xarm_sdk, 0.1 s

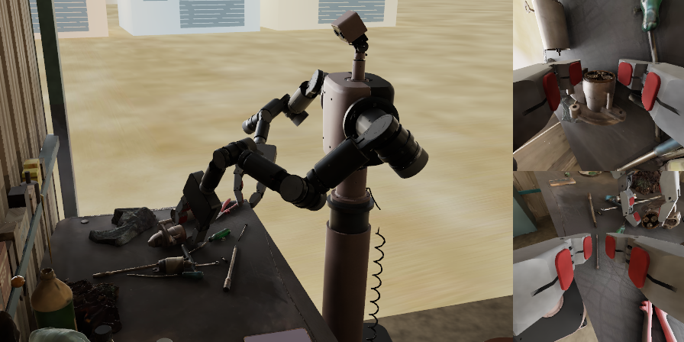R 360 -69 91, 25 79 -55, 96 -30 1, 29. L 570 26 37, 30 -53 -79, -40 69 -61, 50. Base. Camera 473 1686 856, -8 -94 -34, -100 9 0
right.set_servo_cartesian([359.6, -69.5, 90.6, 179.2, -56.4, 73.4])
right.set_gripper_position(234)
left.set_servo_cartesian([570.1, 25.5, 37.4, -142.6, -0.5, -150.2])
left.set_gripper_position(402)
base.move(0.0, 0.0, 0.0)

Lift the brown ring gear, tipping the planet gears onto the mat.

right.set_servo_cartesian([359.6, -69.5, 90.4, 179.2, -56.4, 73.5])
right.set_gripper_position(264)
left.set_servo_cartesian([573.9, 24.7, 36.6, -142.5, -0.6, -146.7])
left.set_gripper_position(395)
